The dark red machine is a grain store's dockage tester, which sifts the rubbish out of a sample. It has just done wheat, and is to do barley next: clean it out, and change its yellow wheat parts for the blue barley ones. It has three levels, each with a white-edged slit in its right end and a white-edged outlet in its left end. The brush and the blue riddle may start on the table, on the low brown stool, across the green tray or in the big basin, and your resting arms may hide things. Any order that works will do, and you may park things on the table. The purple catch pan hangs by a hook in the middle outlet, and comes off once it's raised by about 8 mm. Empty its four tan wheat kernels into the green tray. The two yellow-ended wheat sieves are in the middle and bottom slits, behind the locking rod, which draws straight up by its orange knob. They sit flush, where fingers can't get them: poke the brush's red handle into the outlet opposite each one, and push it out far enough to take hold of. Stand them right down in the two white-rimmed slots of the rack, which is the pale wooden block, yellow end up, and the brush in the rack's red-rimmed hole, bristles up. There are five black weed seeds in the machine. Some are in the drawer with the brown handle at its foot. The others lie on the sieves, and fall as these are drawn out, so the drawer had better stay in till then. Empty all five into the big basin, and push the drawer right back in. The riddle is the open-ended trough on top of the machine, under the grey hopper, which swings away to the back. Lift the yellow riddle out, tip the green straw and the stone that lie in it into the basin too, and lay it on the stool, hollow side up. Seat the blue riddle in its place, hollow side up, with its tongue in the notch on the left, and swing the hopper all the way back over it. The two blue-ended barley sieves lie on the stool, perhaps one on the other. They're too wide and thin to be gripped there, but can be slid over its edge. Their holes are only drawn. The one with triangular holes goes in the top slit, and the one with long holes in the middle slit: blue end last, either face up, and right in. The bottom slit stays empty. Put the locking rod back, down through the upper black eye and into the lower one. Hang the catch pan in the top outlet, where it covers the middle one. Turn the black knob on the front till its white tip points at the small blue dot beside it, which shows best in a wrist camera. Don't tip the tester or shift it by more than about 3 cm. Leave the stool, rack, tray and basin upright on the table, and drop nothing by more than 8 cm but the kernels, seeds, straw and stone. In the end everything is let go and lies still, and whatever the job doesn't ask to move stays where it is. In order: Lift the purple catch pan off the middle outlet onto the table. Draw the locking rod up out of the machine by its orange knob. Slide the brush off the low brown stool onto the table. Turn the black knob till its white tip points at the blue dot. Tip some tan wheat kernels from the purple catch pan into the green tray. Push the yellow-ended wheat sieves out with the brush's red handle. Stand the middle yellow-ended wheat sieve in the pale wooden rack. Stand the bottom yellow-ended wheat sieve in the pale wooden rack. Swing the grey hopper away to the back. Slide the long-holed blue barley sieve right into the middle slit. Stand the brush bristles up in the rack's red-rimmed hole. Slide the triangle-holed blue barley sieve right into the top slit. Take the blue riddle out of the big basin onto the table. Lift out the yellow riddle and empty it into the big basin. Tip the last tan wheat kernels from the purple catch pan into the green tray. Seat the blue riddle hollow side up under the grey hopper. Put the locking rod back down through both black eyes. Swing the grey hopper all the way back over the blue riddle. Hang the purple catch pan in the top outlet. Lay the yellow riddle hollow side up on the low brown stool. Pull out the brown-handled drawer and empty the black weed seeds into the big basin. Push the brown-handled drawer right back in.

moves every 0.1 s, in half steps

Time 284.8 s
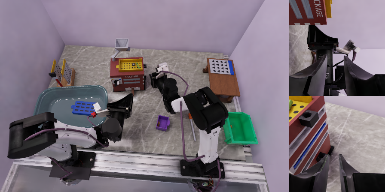C561 R514689393458505591591501542016 L484669343506498600499400498026

R500508500
R498508500
R500506500
R500506500
R500506500
R500506500
R500506500
R529500503492506497523 L507506493499504510514
R559494503488514497523 L515512488498508518514
R585488504484518498516 L520516483497510529510
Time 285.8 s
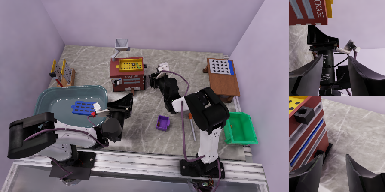C561 R517689393460508591592501540039 L484670343506499600502400499040

R577482503488516499500 L520516483497510527500
R575482503486516500500 L524514481495512529500
R572494499482516500500 L527510477496514531500
R580502496478518499500 L533510476496516533500
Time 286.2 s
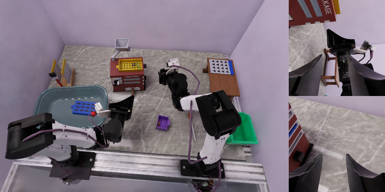C561 R530685395469512594595501531039 L486673342510502600515401501040

R564502494480514500500 L530504480497514527500
R570498496480516502500 L532508480497514529500
R572500495480516502500 L532510478498514531500
R580496496478518503500 L535506474496514533500
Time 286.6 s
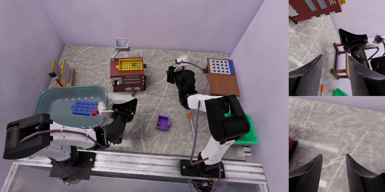C561 R542683395478519596598502522039 L489675339515506599529404501040

R564494498482514502500 L530502478497512527500
R568488500482516502500 L528502479497512529500
R567482504484516504500 L526506479498512531500
R575474507484516504500 L529510476496514535500
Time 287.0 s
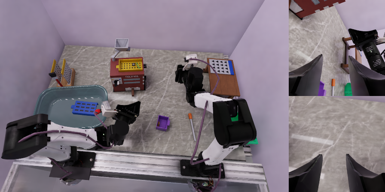C561 R554684394487527595599503513039 L492677337518510598541409502040

R561470509488514503500 L528504479497514527500
R567468508488514503500 L526506479497514527500
R567472506486516504500 L525508477498514531500
R575472505484516504500 L531506474498514532500
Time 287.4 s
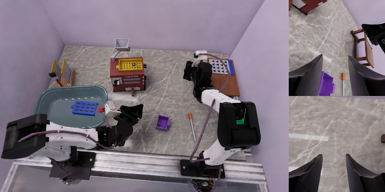C561 R566681395496533594600503504039 L494679335522514597552415501040

R559472505488514503500 L527502477497512527500
R567470504488516503500 L525508477497512529500
R567472502486516502500 L523518477496512533500
R577468505484518502500 L527520475496514537500
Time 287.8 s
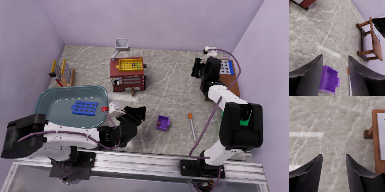C561 R577679395504539592600503495039 L497680333525518595561421499040

R563470505488514501500 L526516479498512531500
R569474504488514501500 L524520479496512533500
R570486500484514502500 L523522477496514535500
R579484503480516500500 L527520475497514539500
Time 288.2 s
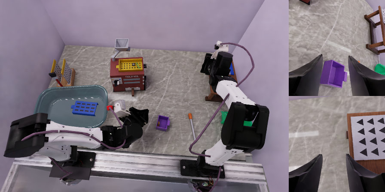C561 R589673395512543590599503485039 L500682331527524593571430497040

R563488505484514500500 L523516477498512532500
R567500506480514500500 L521518475498512532500
R571516502476516501500 L519520476498512534500
R581514504474518501500 L525520475496514537500
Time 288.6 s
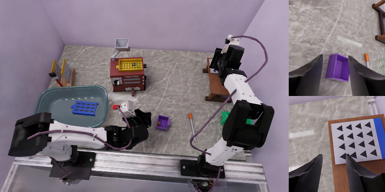C561 R600669397518547586597502478039 L503684328528529592580440495040

R567512502478514501500 L521516477498512531500
R544514497484510500500 L523520475497514539500
R518520496486506500500 L524526469495516545500
R500522500490502501500 L534528464494520553500
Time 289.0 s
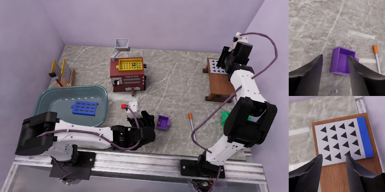C561 R608668396523551583596501472039 L507686326528535589588453491040

R498518504492500501500 L535532459495522557500
R499512506 L526534463495522559500
R499512506 L518532466497520555500
R499510506 L513528470496516549500
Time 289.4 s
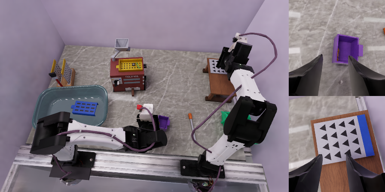C561 R608670396523553582596501472039 L513690321527544585595473484040

R498506504 L503518477498512534500
L504514479500510530500
R498496502 L502512480499510526500
R498496502 L512510480499510526500
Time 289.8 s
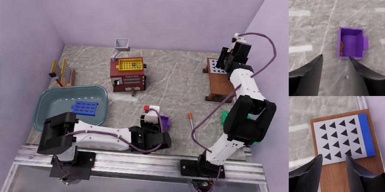C561 R608670396523554581596501472039 L514692320525549584597485480040

L513510478499510526500
L512510478499510526500
L508508481501508522500
L502506486500506516500
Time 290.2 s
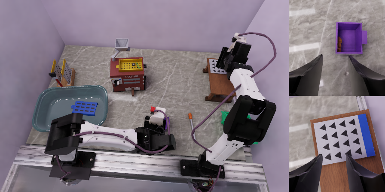C561 R608670396523554581596501472039 L516694318523552582597494477040

L501502490501506512500
L501500492501504508500
L503498492503504506500
L503496494503502506500
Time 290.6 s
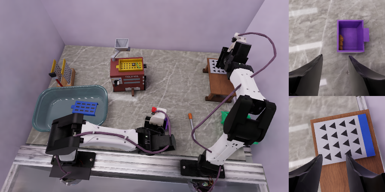C561 R608670396523554581596501472039 L516694317523553581597496476040

L503496494
L502498496
hold
L496498502
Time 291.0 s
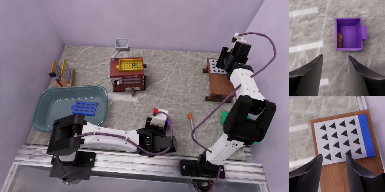C561 R608670396523554581596501472039 L516694316523554581597498474040

L498498504
L498498504
L500498504
L500496504
L500496504
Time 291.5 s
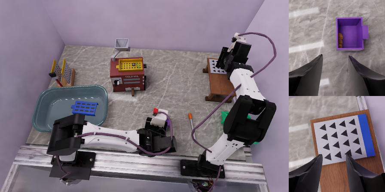C561 R608670396523554581596501472039 L516694316522554581597499474040

L500496502
hold
hold
hold
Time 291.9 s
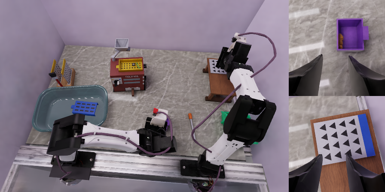C561 R608670396523554581596501472039 L516694317522553582597499475040

hold
R526512511491494505500
R549526522483488510500
R557532525479486513500
R569550518472484515500
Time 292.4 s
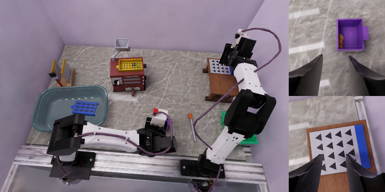C561 R615671402520557580597502475039 L516694317522553582597499475040

R563560508464480518500
R549552506466478520500
R541560505466476520500
R534574494464476522500
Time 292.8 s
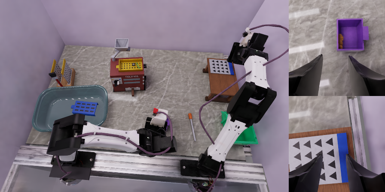C561 R626677407512566574598504481039 L516694317522553582597499475040

R519572488470480520500
R503572477476486517500
R486562465482490514500
R483542474489494511500
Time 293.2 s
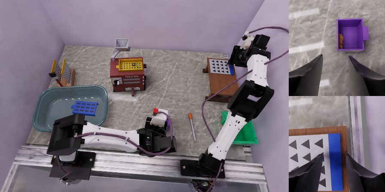C561 R629686407505573568599508485039 L516694317522553582597499475040

R487530479493494509500
R492512487497496506500
R478512485495496507500
R462512486495496507500
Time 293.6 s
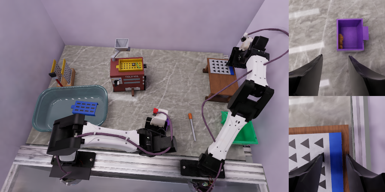C561 R629687408504572569599508486039 L516694317522553582597499475040

R450512488495496507500
R440514487493498507500
R432514486491498507500
R432514484489500509500
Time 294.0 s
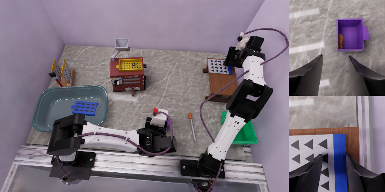C561 R624686409504571570599506488039 L516694317522553582597499475040

R431514482489500511500
R433514480489500511500
R447514476489500511500
R459514475489500511500
